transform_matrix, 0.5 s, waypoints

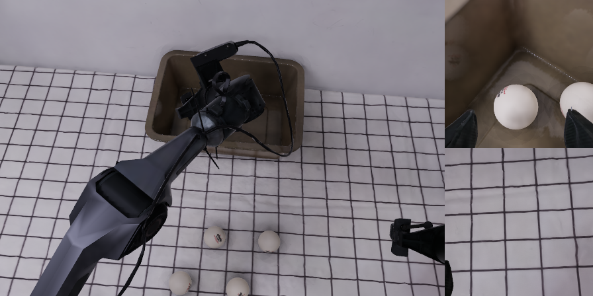R 274 -293 144, 49 1 -87, 1 -100 -1, 100. L 544 109 79, 53 40 -75, 59 -81 -2, 56. Camera 2 8 815, 50 5 -86, 11 -99 0
right matrix: 0.874 0.011 0.486 0.274 0.007 -1.000 0.010 -0.293 0.487 -0.005 -0.874 0.144; gripper: 0.100
left matrix: 0.616 0.585 0.527 0.544 0.427 -0.811 0.400 0.109 0.661 -0.021 -0.750 0.079; gripper: 0.056

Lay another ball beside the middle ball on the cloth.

right matrix: 0.874 0.011 0.486 0.273 0.008 -1.000 0.008 -0.293 0.486 -0.003 -0.874 0.144
left matrix: 0.603 0.605 0.519 0.558 0.435 -0.796 0.421 0.131 0.668 -0.028 -0.744 0.026
